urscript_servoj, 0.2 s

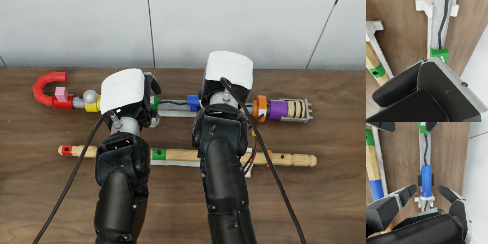R joints -52 17 -10 24 -111 20 47, 602 -33 90, 12 11 -99, 99 -2 11, 37, tips -6 128 181, -7 183 178, -16 124 109, -30 128 112, -51 130 118. L joints -39 -11 3 8 89 25 -41, 579 62 85, 17 -47 -87, 98 -1 20, 44, tips 49 129 169, 46 192 164, 39 129 100, 54 130 101, 76 130 103. Camera 150 8 844, 46 0 -89, 1 -100 0
servoj([-0.8990, 0.2984, -0.1786, 0.4139, -1.9375, 0.3513, 0.8117]) # right
rq_move(158) # right
set_thumb([-0.006, 0.128, 0.181]) # right
set_index([-0.007, 0.183, 0.178]) # right
set_middle([-0.016, 0.124, 0.109]) # right
set_ring([-0.030, 0.128, 0.112]) # right
set_little([-0.051, 0.130, 0.118]) # right
servoj([-0.6817, -0.1899, 0.0478, 0.1405, 1.5609, 0.4437, -0.7225]) # left
rq_move(142) # left
set_thumb([0.049, 0.129, 0.169]) # left
set_index([0.046, 0.192, 0.164]) # left
set_middle([0.039, 0.129, 0.100]) # left
set_ring([0.054, 0.130, 0.101]) # left
set_little([0.076, 0.130, 0.103]) # left

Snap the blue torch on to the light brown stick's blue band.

servoj([-0.9056, 0.3125, -0.2231, 0.4203, -1.9626, 0.3277, 0.7988]) # right
rq_move(159) # right
set_thumb([-0.005, 0.128, 0.181]) # right
servoj([-0.7602, -0.2541, 0.1134, 0.2654, 1.6838, 0.4094, -0.6999]) # left
rq_move(143) # left
set_thumb([0.049, 0.130, 0.169]) # left
set_index([0.046, 0.191, 0.164]) # left
